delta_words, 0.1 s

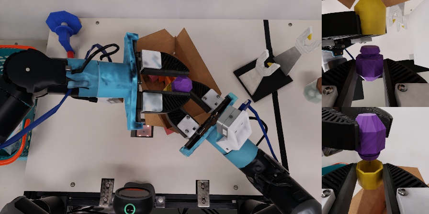R 27 443 156, -74 -9 67, 67 7 74, 33. L 36 387 153, 91 39 11, -6 -14 99, 33. Camera 700, -1 96 27, 100 1 0

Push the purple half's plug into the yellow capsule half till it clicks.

R right 0 close 33 L left 3 down 9 away 1 tipleft 1 close 33
